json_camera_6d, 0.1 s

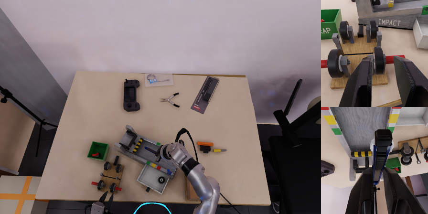R -13 212 931, -45 24 86, -46 76 -46, 13. L -238 407 948, 29 -68 67, 95 26 -15, 25. Camera 1099, -1 -48 -88
{"right": {"position": [-0.013, 0.212, 0.931], "rotation": [0.764, 0.603, 0.229, -0.463, 0.760, -0.457], "gripper": 0.013}, "left": {"position": [-0.238, 0.407, 0.948], "rotation": [0.079, -0.685, -0.724, 0.953, 0.264, -0.147], "gripper": 0.025}}

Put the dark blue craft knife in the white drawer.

{"right": {"position": [-0.027, 0.253, 0.910], "rotation": [0.684, 0.705, 0.188, -0.590, 0.686, -0.426], "gripper": 0.000}, "left": {"position": [-0.237, 0.407, 0.948], "rotation": [0.078, -0.685, -0.725, 0.953, 0.264, -0.147], "gripper": 0.026}}
